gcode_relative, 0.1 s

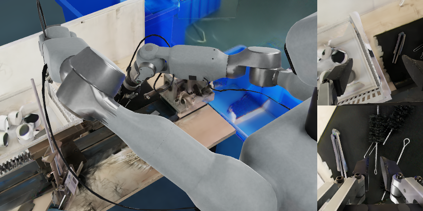R 724 68 33, 40 24 -89, -62 -64 -45, 20. L 750 248 214, 47 -11 -88, -32 -95 -5, 74. Camera -205 541 1077, 56 -40 -72, -58 -81 0

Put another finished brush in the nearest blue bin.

T1 G91 G1 X1.2 Y0.7 Z-2.4 A0.0 B0.0 C0.0 S20.3
T2 G91 G1 X0.0 Y0.0 Z0.0 A0.0 B0.0 C0.0 S75.3
